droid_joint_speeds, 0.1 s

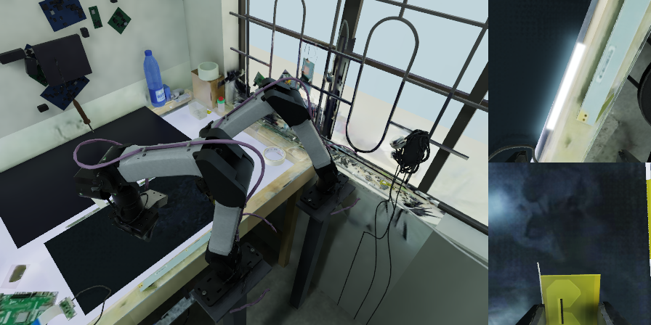R joints 51 120 81 -52 0 61, 238 72 34, -1 -1 -100, -17 -98 1, 24. L joints 34 81 64 -73 0 104, 189 351 157, -1 0 -100, -94 -34 1, 39. Camera -330 493 856, 52 -51 -69, -70 -72 0

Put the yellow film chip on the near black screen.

[0.01, 0.02, -0.02, 0.04, 0.00, 0.01, 0.82, 0.00, 0.00, 0.00, 0.00, 0.00, 0.00, 0.56]
